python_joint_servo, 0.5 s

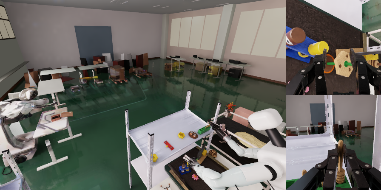R joints 49 -74 -48 57 87 -53 -136, 683 -282 413, 97 -19 17, -19 -98 -3, 8. L joints -86 33 106 -80 -23 5 -19, 526 189 194, 63 -46 -63, 11 -75 65, 41. Camera -117 1122 1421, 79 -45 -42, -49 -87 0
right.servo_j([0.855, -1.295, -0.840, 1.001, 1.517, -0.927, -2.378])
right.gripper.move(0.008)
left.servo_j([-1.497, 0.581, 1.856, -1.404, -0.404, 0.090, -0.327])
left.gripper.move(0.041)

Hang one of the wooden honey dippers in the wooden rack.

right.servo_j([0.774, -1.175, -0.857, 1.264, 1.601, -0.916, -2.463])
right.gripper.move(0.000)
left.servo_j([-1.966, 0.631, 2.418, -1.418, -0.686, 0.433, -1.082])
left.gripper.move(0.035)
